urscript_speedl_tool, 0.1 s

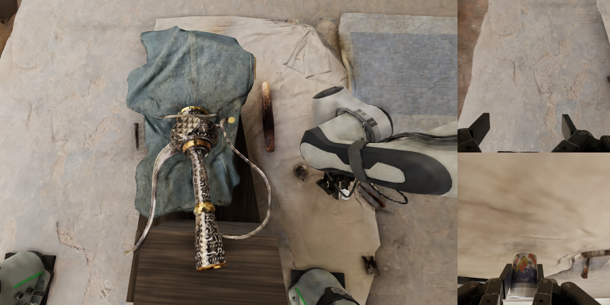R 352 649 -4, 37 65 -67, 88 -1 48, 34. L -721 303 82, 3 89 46, 100 -1 -4, 88. Camera 685, -2 98 20, 100 2 0

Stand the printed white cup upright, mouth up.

speedl(in_tool([0.000, 0.000, 0.000, 0.00, 0.00, 0.00]), a=5) # right
rq_move(152) # right
speedl(in_tool([0.000, 0.000, 0.000, 0.00, 0.00, 0.00]), a=5) # left
rq_move(0) # left
